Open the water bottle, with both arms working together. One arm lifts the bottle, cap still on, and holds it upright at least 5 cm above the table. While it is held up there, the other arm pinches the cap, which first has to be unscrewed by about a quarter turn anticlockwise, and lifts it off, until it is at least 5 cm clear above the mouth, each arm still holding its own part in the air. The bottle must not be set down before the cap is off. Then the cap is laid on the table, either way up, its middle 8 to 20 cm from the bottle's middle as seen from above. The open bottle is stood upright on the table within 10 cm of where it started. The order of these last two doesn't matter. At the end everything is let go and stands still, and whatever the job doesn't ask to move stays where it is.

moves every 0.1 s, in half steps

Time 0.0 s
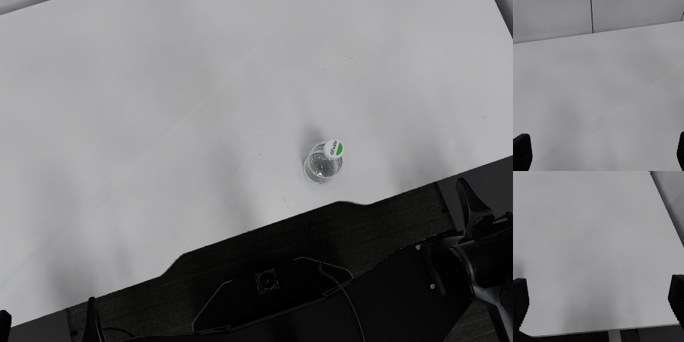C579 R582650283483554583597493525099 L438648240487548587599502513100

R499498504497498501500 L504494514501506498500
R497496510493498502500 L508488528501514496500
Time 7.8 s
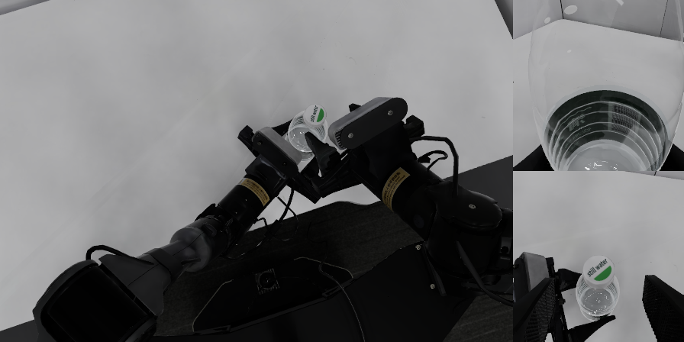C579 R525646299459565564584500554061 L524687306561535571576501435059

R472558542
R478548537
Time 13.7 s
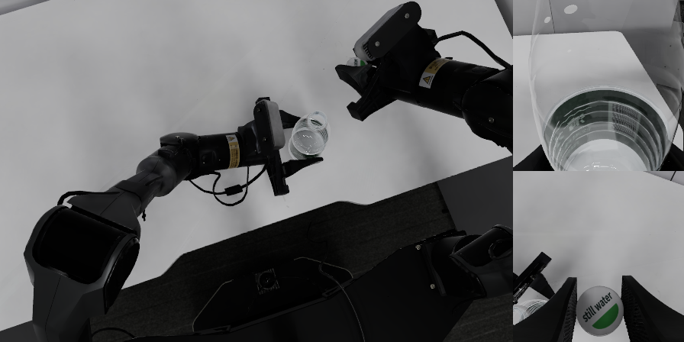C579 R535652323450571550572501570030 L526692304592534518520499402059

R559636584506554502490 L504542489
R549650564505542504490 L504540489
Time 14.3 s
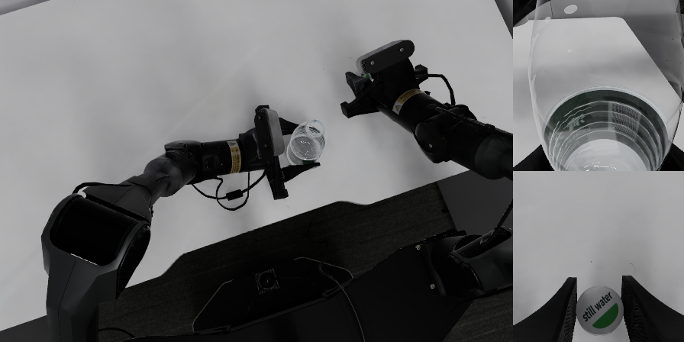C579 R546689333466568565589500546030 L526701304592535519520499402059

R531628474505508504490 L506528489
R527608473506506502490 L505524491
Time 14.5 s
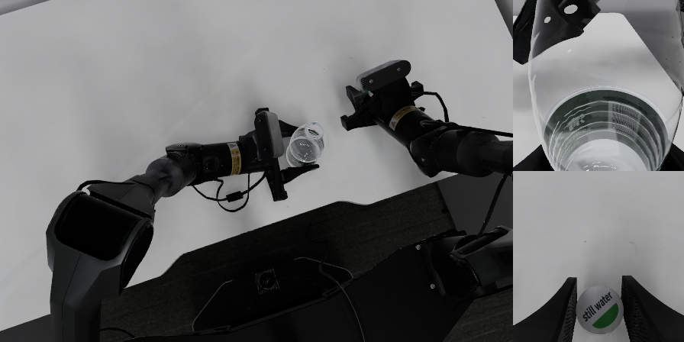C579 R548700331467567566590500545030 L526704303592535519520498402059

R523592474504504501490 L505518491
R519574479 L506514494
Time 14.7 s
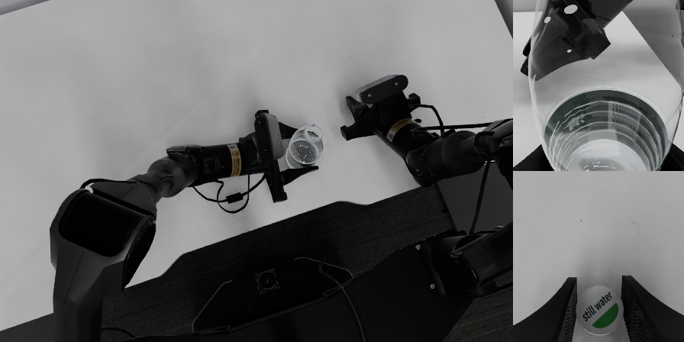C579 R549707329467566567590500544030 L526705303592535518520498402059

R516564482 L506510494
R512546487 L504510493
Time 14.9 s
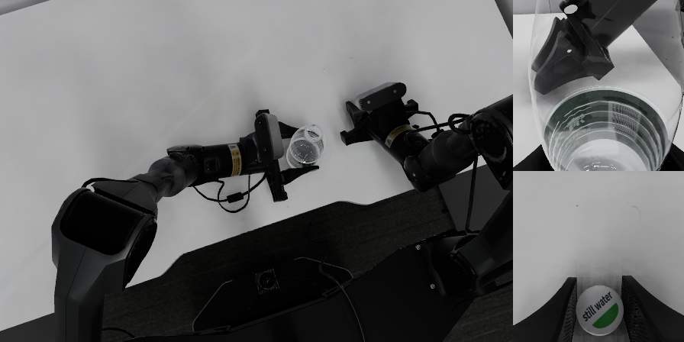C579 R550712328467566568590500544030 L526705303592534519520499402059

R510534488 L502510492
R510520488500500500531 L502510492501502498540
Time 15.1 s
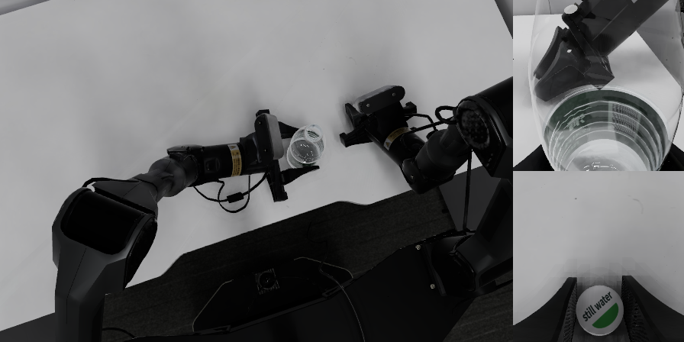C579 R550714329467565568590500544032 L527705303592534519520499402062

R507512490498500499531 L502510492500502500540
R507508490498500499525 L502512492498502499534
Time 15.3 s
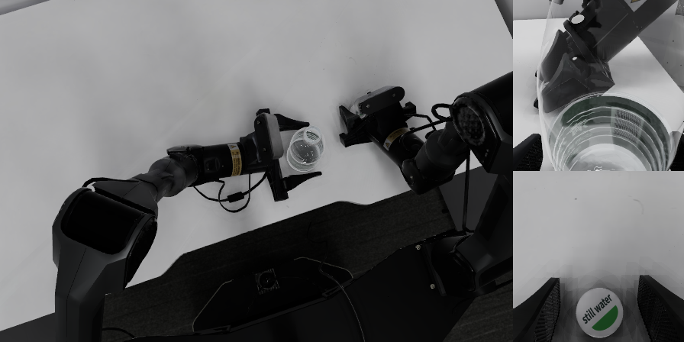C579 R550714329467564569590500544056 L527704304593532519520500402091

R507508490496502499506 L501516490497502501514
R507508490 L501516490
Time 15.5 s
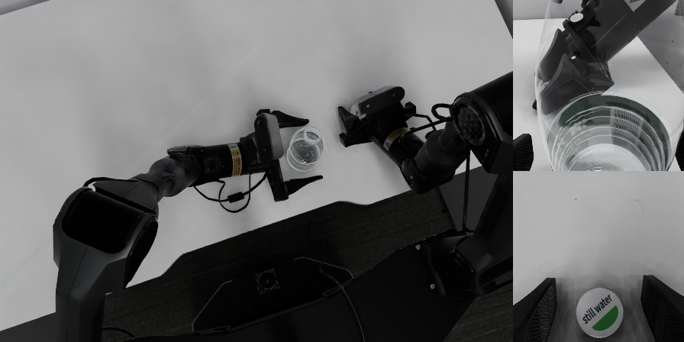C579 R550714329467564569590500544059 L527705303593532519520499402098

R507508490 L501514492
R507508490 L498510493
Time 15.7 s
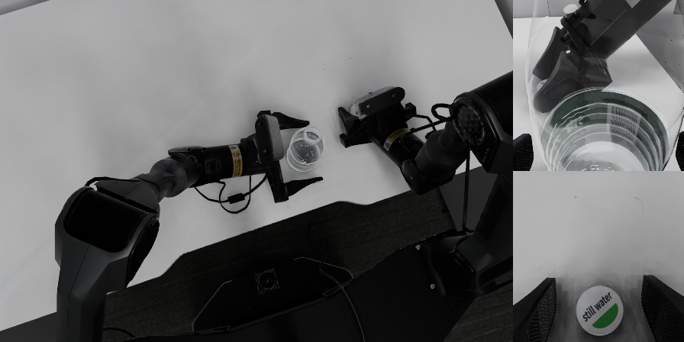C579 R550714328467565568590500543059 L527705303593533518520499402098

R506506494 L499506496
R506492494 L485500493
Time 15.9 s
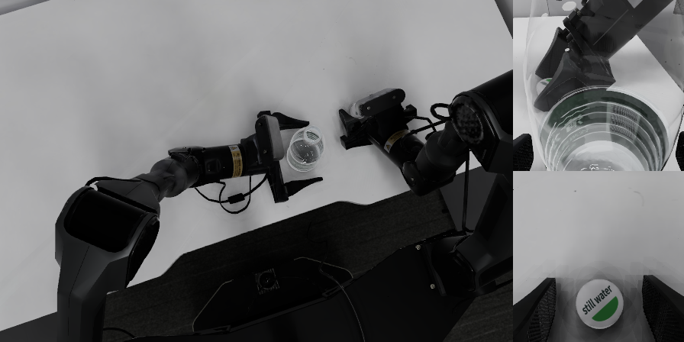C579 R550715327467566568590500543059 L527706303593533518520499402098

R507480492 L473494492499500504500
R509458484 L445482489498500506500
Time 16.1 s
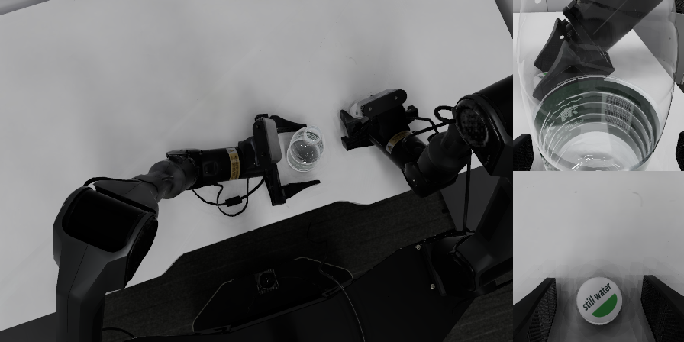C579 R551713327467565568590500543059 L525706301592534518520498402098

R514442477 L424466489499500508500
R515436471 L412456487501502509500
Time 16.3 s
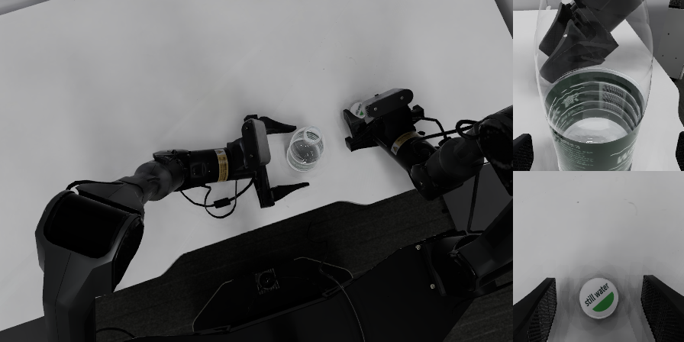C579 R552708325467565568590500543059 L519704300592536517519499402098

R516434469 L406454485499500508500
R512448475 L423462486498500506500
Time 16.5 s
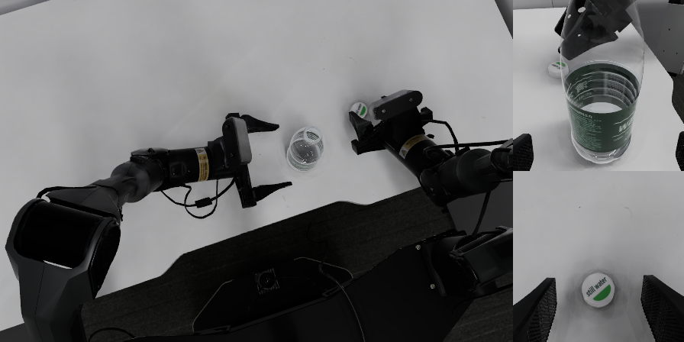C579 R553702322467565568590501543059 L511700300591538518520500402098

R511462478 L443470486
R508480488 L469482492
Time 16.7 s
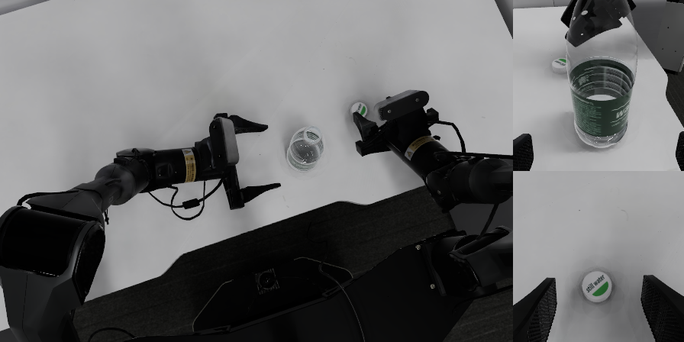C579 R554699321467566568591501542059 L507699299590539518519499402098

R504492493 L483488495
R501496496 L492492498
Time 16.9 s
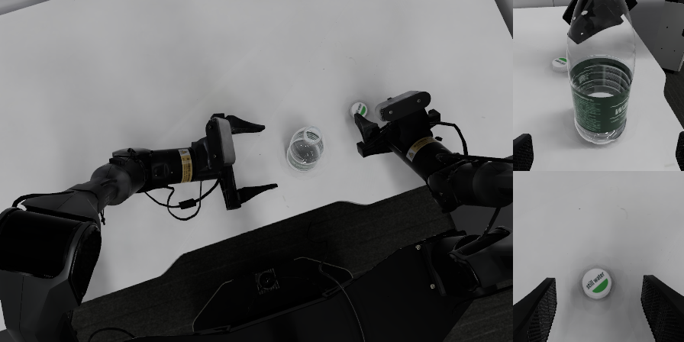C579 R554699320468566568591501542059 L506698299590539517519499402098

L494492498
L494492498
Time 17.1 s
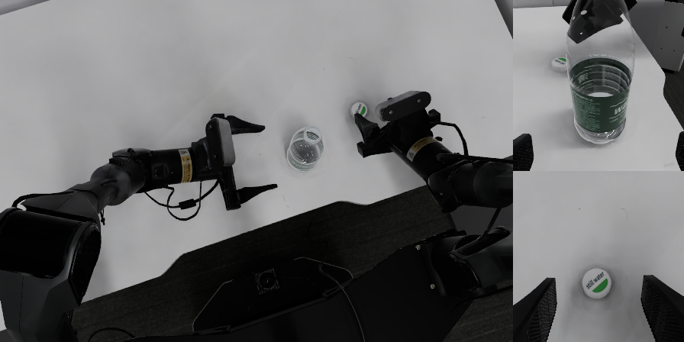C579 R554699320468566568591501542059 L506698299590539517519499402098

L494492498
L496494499
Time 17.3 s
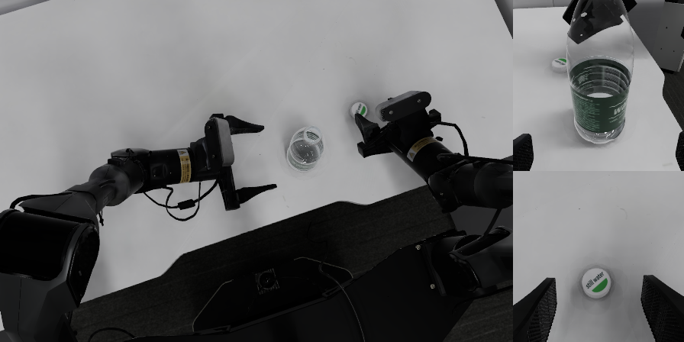C579 R554699320468566568590501543059 L506698299591539517519499402098

L498496499
hold
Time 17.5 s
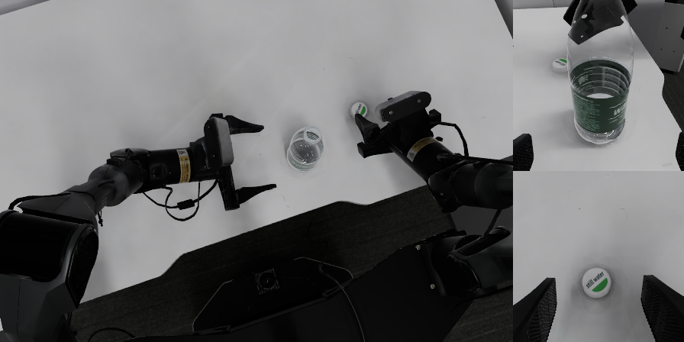C579 R554699320468566568590500543059 L506697299591539517519499402098

hold
hold
